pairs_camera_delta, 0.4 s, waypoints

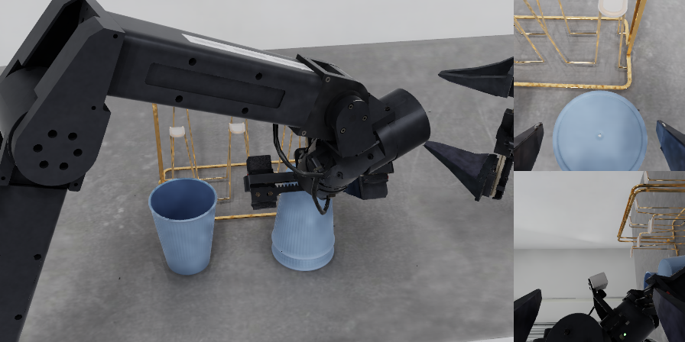R 202 -63 682, -86 -31 41, 0 80 60, 87. L 63 23 781, -11 22 97, 99 -8 13, 86. Camera 598, 0 -80 -61

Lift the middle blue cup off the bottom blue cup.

R: position x=+0 y=+0 z=+0 rotation rx=+0.1 ry=+0.0 rz=+0.0 grip=+1 | L: position x=+0 y=+1 z=+1 rotation rx=-0.4 ry=+0.2 rz=+0.0 grip=+1
